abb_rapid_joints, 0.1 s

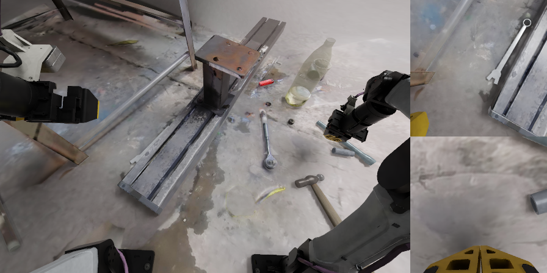R joints -29 118 95 -59 -5 3, 378 -423 88, 16 1 -99, -51 -85 -9, 0. L joints 13 76 97 -83 6 11, 273 276 322, 48 1 -88, 1 -100 -1, 94. Camera 57 -12 577, 53 3 -84, 3 -100 -1
T_ROB_R: MoveAbsJ [-29.3,118.2,95.0,-59.2,-5.1,2.5], vmax, fine, tool0;
T_ROB_R: g_MoveTo 0.0;
T_ROB_L: MoveAbsJ [13.3,76.2,96.9,-82.5,5.6,11.3], vmax, fine, tool0;
T_ROB_L: g_MoveTo 94.4;

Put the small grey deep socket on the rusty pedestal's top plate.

T_ROB_R: MoveAbsJ [-26.5,118.3,94.0,-56.7,9.1,23.6], vmax, fine, tool0;
